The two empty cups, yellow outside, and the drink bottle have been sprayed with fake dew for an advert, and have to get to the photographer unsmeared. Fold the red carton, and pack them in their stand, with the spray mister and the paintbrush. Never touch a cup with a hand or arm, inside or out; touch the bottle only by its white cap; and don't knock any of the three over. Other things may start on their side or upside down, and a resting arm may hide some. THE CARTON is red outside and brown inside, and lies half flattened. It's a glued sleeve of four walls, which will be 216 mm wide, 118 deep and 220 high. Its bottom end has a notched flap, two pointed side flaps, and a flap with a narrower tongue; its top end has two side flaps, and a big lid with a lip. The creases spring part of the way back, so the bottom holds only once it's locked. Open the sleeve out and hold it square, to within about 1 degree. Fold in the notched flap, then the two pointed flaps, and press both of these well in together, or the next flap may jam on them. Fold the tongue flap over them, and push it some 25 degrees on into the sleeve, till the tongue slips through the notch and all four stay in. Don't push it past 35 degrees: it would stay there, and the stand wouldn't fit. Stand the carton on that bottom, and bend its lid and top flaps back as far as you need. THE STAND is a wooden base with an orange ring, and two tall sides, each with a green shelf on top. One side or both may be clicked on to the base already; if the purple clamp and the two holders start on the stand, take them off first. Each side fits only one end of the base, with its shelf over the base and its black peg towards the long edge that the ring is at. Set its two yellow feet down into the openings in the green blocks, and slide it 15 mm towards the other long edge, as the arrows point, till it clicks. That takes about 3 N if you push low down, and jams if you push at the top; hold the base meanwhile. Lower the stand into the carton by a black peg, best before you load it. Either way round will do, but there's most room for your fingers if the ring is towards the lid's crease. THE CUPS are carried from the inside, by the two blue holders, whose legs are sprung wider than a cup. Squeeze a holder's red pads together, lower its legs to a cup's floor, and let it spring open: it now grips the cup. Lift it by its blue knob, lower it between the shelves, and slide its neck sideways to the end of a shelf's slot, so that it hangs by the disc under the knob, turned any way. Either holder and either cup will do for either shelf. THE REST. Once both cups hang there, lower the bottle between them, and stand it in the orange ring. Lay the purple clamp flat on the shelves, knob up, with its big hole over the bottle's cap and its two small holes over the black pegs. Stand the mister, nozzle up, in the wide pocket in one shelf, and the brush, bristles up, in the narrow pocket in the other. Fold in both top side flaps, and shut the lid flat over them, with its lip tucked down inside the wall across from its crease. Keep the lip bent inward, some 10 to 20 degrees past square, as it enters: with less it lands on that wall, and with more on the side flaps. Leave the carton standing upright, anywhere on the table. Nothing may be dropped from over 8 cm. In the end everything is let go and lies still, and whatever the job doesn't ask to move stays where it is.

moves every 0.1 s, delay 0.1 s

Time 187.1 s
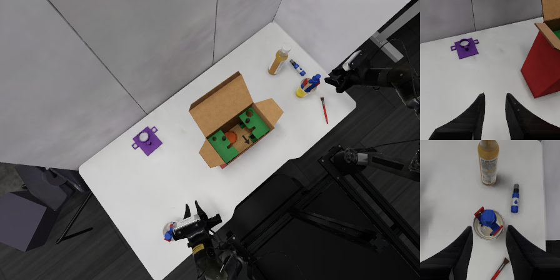C579 R617683351454577544570501572038 L486671234474565571594499535023

L500501493
L499501492500498501500
L499501493501498501500
L501500496
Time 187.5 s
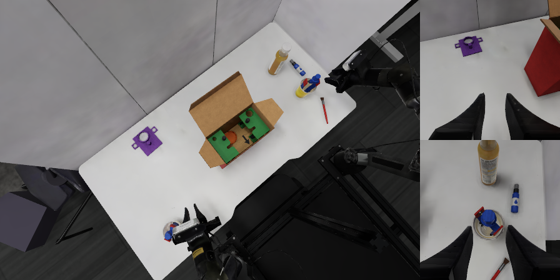C579 R617683351454577544570501572038 L485672232472565570593500538023

L502499499
L502498500
L502498500
L502498501
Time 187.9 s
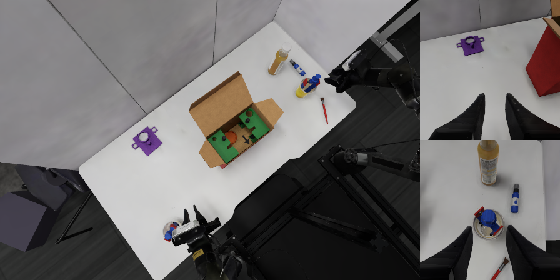C579 R617683351454577544570501572038 L485672231471565570592500538023

L502498501
L502498501
L501499500
hold
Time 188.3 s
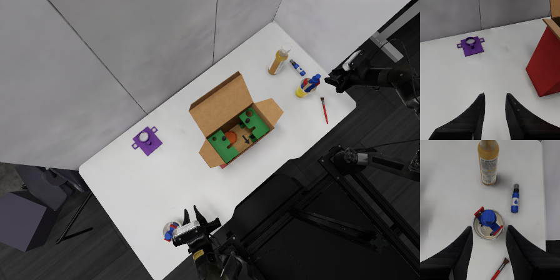C579 R617683351454577544570501572038 L485671231471564571592500538023

hold
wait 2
R498504501
R496506503
R492513507
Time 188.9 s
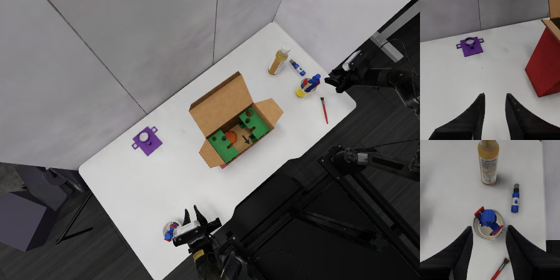C579 R617683351454577544570501572038 L485671231471564571592499538023

R489517510
R491513509
R491512509
R491510509
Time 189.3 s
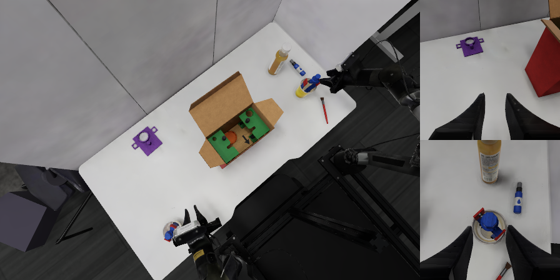C579 R614689353454578543570501572038 L485671231471564571592499538023

R491510509
R493507507
R494506506
R495505506
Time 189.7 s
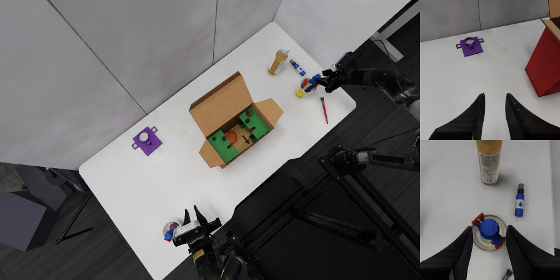C579 R612692355454578543570501572038 L485671231471564571592500538023

R495506506
R495505505
R495505505
R495504504
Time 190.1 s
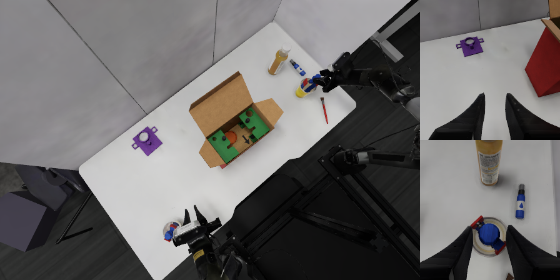C579 R611694356454578543570501572038 L485671231471564571592500538023

R496503503
R497501503
R498500502
R498499502
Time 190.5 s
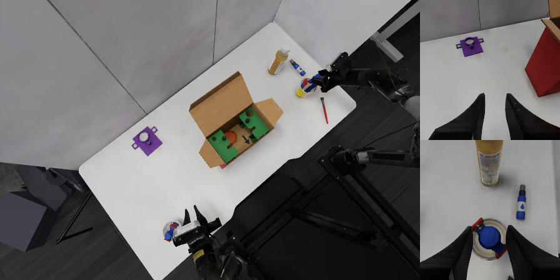C579 R610695356454578543570501572038 L485671231471564571592500538023

R498499502
R499499502
R499499501501502501462
R499500501501501501462
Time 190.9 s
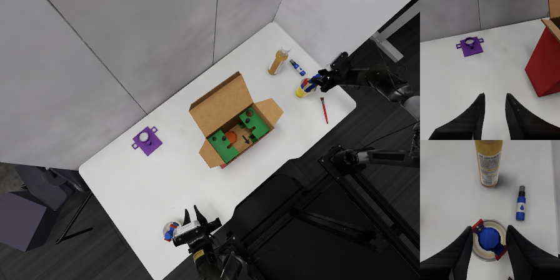C579 R610695357454577544570501571031 L485671231471564571592500538023

R500500500500501500477
R500499500500500500481
R500499500500500500481
R501499500500500500481
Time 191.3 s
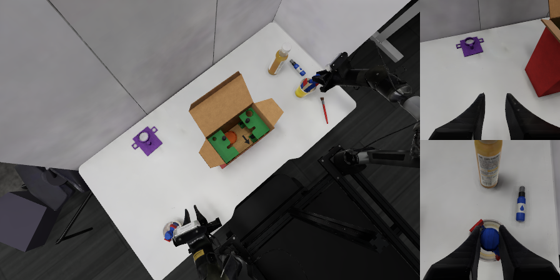C579 R610695357454577544570501571019 L485671231471564571592500538023

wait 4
R499495500 L503499504500503500500
R499491500 L506498508501505500500
R494478499501498500490 L514496516503511501500
R489466498502496501490 L521493523506516501500
R481459495502494502490 L523492525506517501500
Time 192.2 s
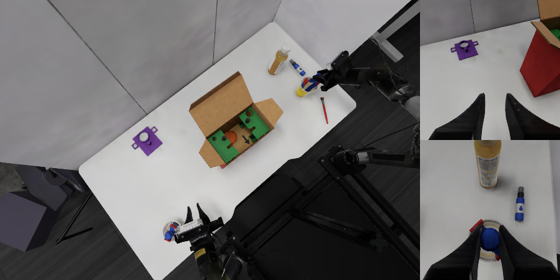C579 R609692357454577544570501571019 L488670234476562574595500531023

R476459493502492501490 L523494524506517500500
R475462491502492501490 L522496521505515500500
R474463491501492501490 L520496519505514501500
R473464489501492501490 L520496518505513500500
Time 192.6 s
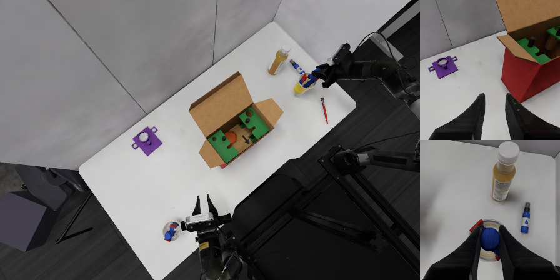C579 R602680355449576541563500577019 L496667241490556582599500513023

R472464488501492501490 L519496517505513500500
R472463488501492502490 L515497514504510500500
R473463488501492502490 L511498510503507500500
R473463488501492502490 L508499508502506500500
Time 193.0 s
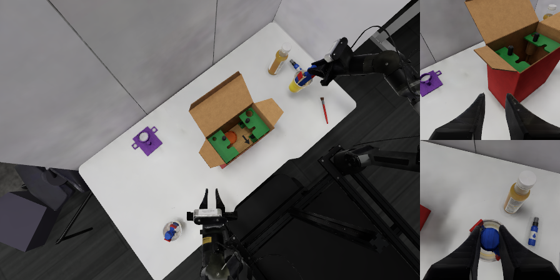C579 R593671352445575537556501583019 L502666245500552586600500500023

R473464488501493501490 L504500505501503500500
R473465489501493501490 L502502504
R474466490501494501490 L500502502
R475466490502494502490 L499502502
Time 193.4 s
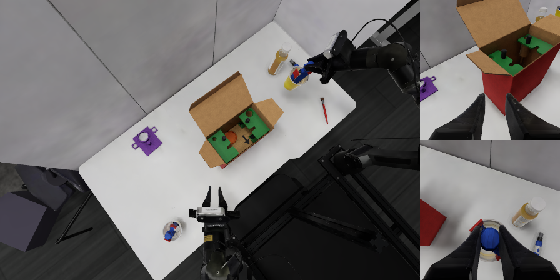C579 R584658348441573533548500587019 L505665247504550587600501495023

R475466490503495502490 L498502502
R475466490504495503490 L498502502
R476465489504495503490 L497502501
R476465488504495504490 L498501501
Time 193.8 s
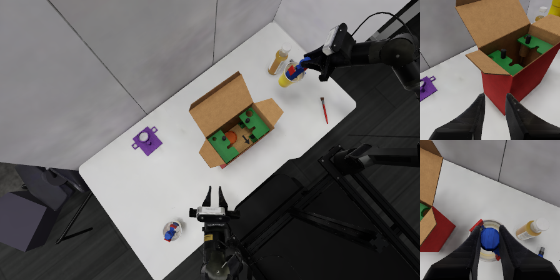C579 R575647345437571531542498591019 L505665247504550587600501495023

R477465487504495504490
R476466485504495504490
R475468483504495504490
R476470482504495505490
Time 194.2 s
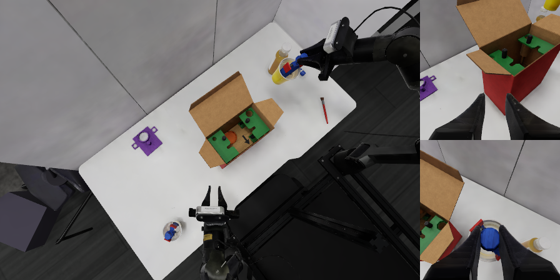C579 R566634340431566530535494593019 L504665247504550586600500495023

R476474479503494505490
R475477475503494504490
R477481477502494504490
R476487474501494503490
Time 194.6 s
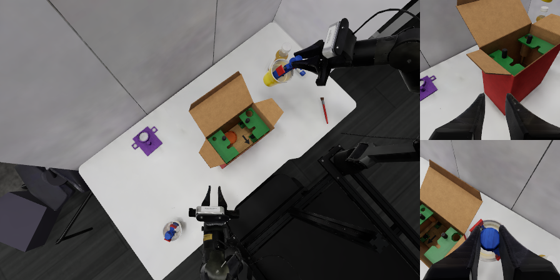C579 R557626332426561527528492596019 L504665247504550586600500495023

R475492471500492502490
R476495471500492502490
R477499470500492501490
R476502468499492500490
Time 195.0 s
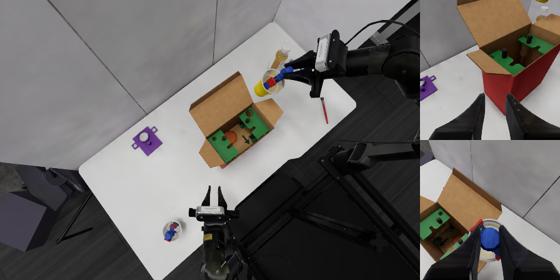C579 R550624322423560520519493598019 L504665247504550586600500495023

R475503468499492500490
R475506468499491499490
R476508467500491499490
R477509468500491499490
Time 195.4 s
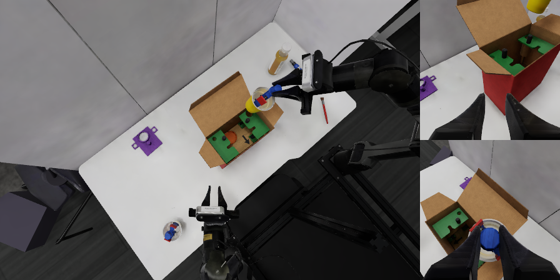C579 R543626311422562511510494599019 L504665247504550586600500495023

R484505479500494500490
R484504483500495499490
R484504484500495499490
R485504483500494499490
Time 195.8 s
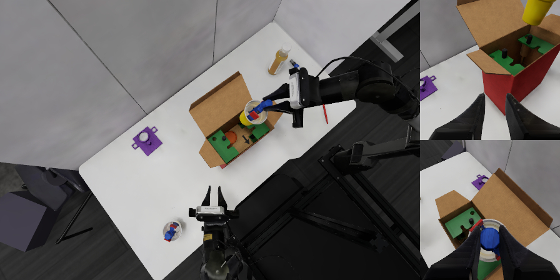C579 R537630302424565503499495600019 L504665247504550586600500495023

R488504485500495499490
R490503488500496499490
R492501490500497500490
R494500492500497500490
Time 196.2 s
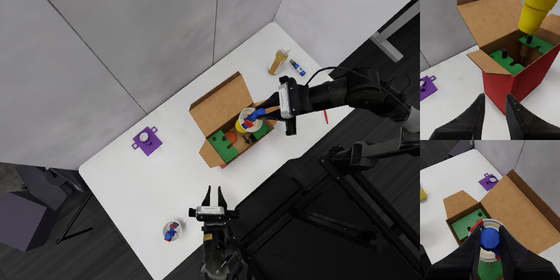C579 R533632297425566499494495600019 L504665247504550586600500495023

R494500493500497500490
R494500493500497500490
R493500492500497500490
R493500491500497500490
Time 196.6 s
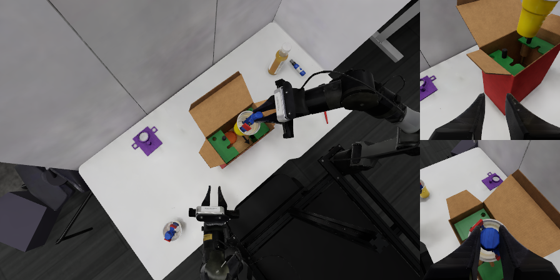C579 R531633295426568497492496600019 L504665247504550586600500495023

R495499493
R497498496
R498497498
R499497499
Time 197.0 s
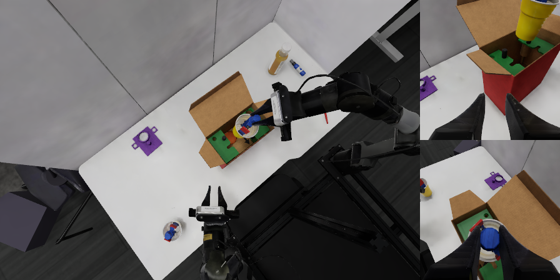C579 R530634293427568495490496599019 L504665247504550586600500495023

R499497499
R499497499
R499497499
R499498499
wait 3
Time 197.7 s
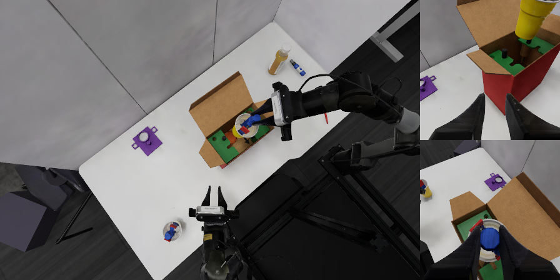C579 R530633293426568495490496599019 L504665247504550586600500495023

R500503499500500499490
R501506499499500497490
R500514500499501495490
R500521501498501493490
R496528501498501492490
R494535503498501491490
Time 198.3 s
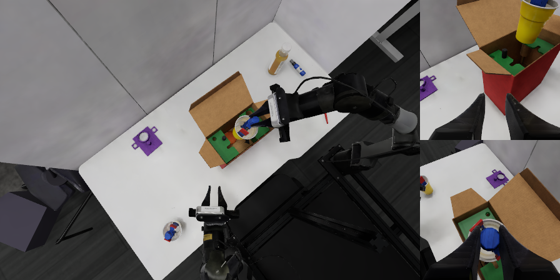C579 R529637293429570494488497599020 L504665247504550586600500495023

R493539503498501491490
R493541503499500492490
R494542503499500495490
R495544503
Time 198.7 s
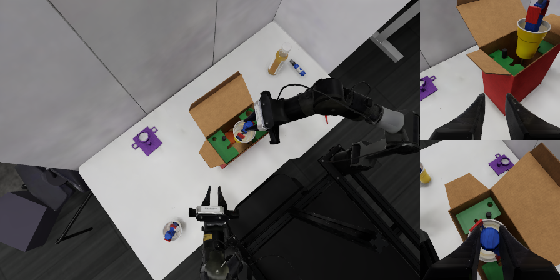C579 R528649293437577492488501599020 L504665247504550586600500495023

R496545503
R497542503
R498533503501502503490
R499527503501502503490
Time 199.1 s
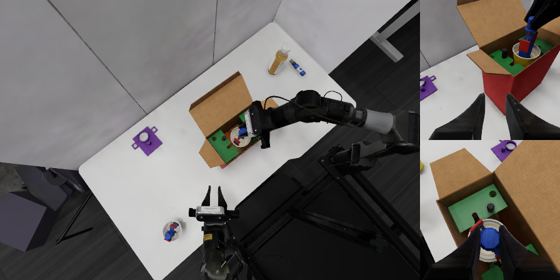C579 R526666292440579490487502599020 L504665247504550586600500495023

R498521502501502503490
R498518501501501503490
R497516501
R497516500
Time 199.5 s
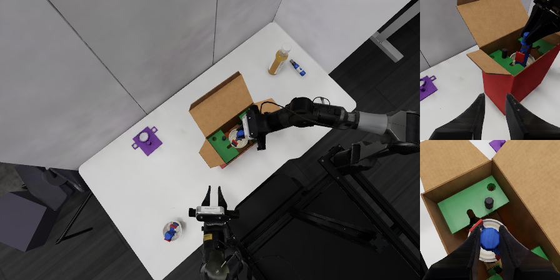C579 R526675292438578492488501599020 L504665247504550586600500495023

R497515500
R498517499
R497515496
R495512494
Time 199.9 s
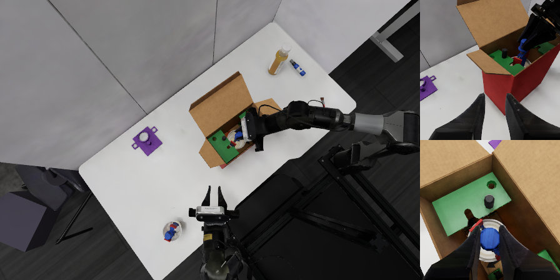C579 R525679292437577492488501599020 L504665247504550586600500495023

R496507495
R497505495
R496503495
R496503495
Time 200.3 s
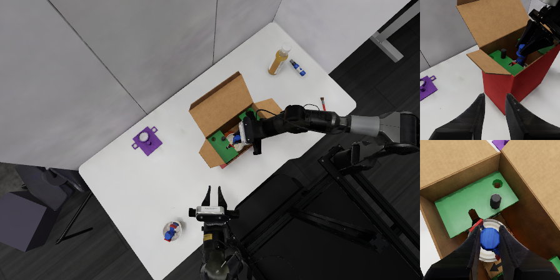C579 R524681290437577491487501599020 L504665247504550586600500495023

R495501495
R495500496
R495499497
R496498499
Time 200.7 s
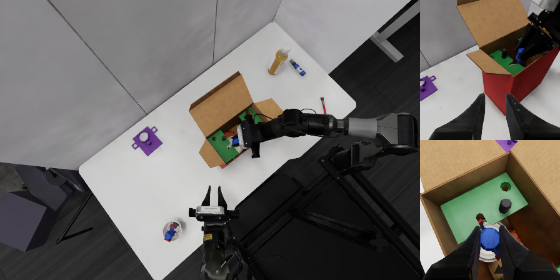C579 R523682286438578491487501599020 L504665247504550586600500495023

R497498502
R498498503
R499499503
R499499503
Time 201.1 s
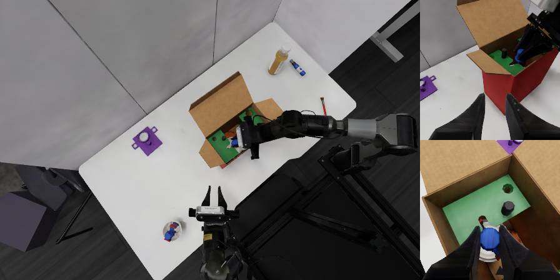C579 R522682286438578491487501599020 L504665247504550586600500495023

R499499503
R499499502
hold
hold
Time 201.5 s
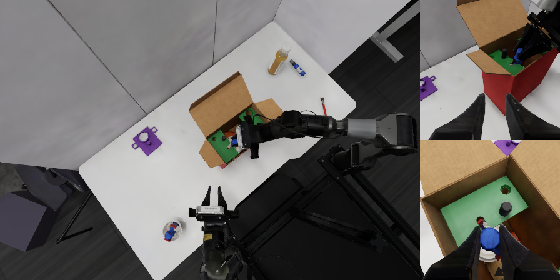C579 R522682286437577492488501599020 L504665247504550586600500495023

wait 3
R499501499
R497501498500500501490
R494502496499500502490
R491503494
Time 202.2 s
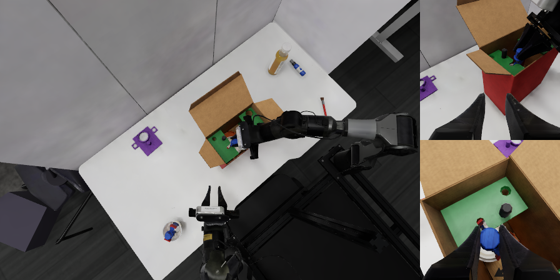C579 R521682286436577492488500599020 L504665247504550586600500495023

R490503493
R491502492
R491500494
R494499496
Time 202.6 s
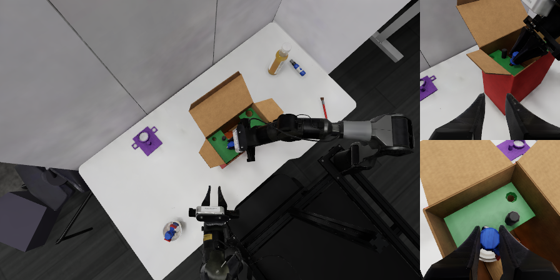C579 R518683284436576492488501599020 L504665247504550586600500495023

R494500496
R494501496
R495502496500500501490
R497502498
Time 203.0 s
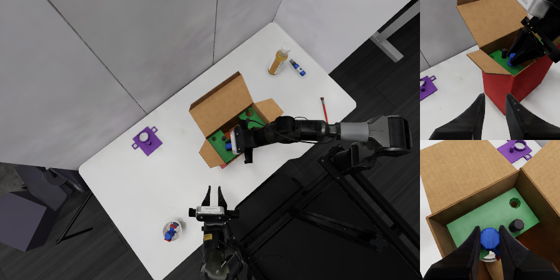C579 R517683283436576492489501599020 L504665247504550586600500495023

R497502499
R499503499
R500503499
R500503500
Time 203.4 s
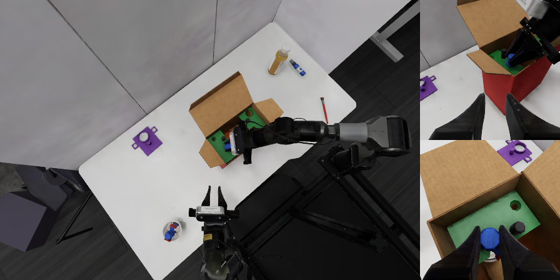C579 R516683282435575492489501599020 L504665247504550586600500495023

R500503500
R500503500
R501502500
R501501500500500499514
R501501500500500499509
R500501500500500500506
